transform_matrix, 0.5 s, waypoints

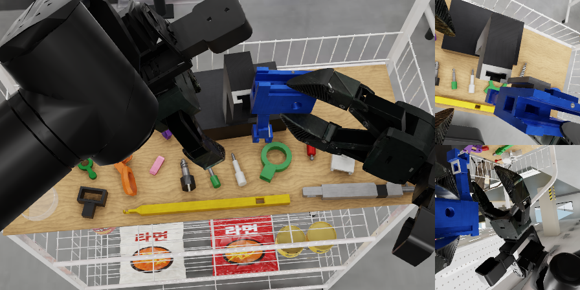R 544 -70 250, 51 86 4, 11 -11 99, 50. L 565 19 154, 11 -41 -91, -97 -26 0, 94. Camera 239 38 774, 43 -3 -90, -8 -100 0
right matrix: -0.854 0.111 0.508 0.544 0.497 -0.112 0.861 -0.070 0.152 0.988 0.041 0.250; gripper: 0.050
left matrix: 0.234 -0.966 0.108 0.565 -0.875 -0.258 -0.409 0.019 0.423 0.001 -0.906 0.154; gripper: 0.094

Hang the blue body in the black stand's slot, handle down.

right matrix: -0.907 0.021 0.421 0.547 0.420 -0.028 0.907 -0.054 0.031 0.999 0.016 0.257; gripper: 0.008
left matrix: 0.234 -0.966 0.108 0.564 -0.876 -0.257 -0.407 0.019 0.421 0.001 -0.907 0.154
